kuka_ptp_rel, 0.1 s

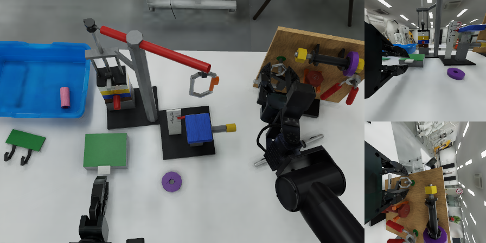R joints -16 -21 37 -69 -40 -10 -28, 604 -224 193, 94 -11 -33, -15 -98 -11, 47. L joints -8 39 -79 -86 -12 45 48, 333 232 54, 91 3 -41, -41 -2 -91, 23. Camera 171 15 1012, 33 0 -94, 1 -100 0

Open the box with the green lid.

R: GRIP(54.7)
L: PTP_REL {A1 -1.21, A2 -1.09, A3 0.00, A4 2.50, A5 0.10, A6 -1.35, A7 -0.81}
L: GRIP(22.6)
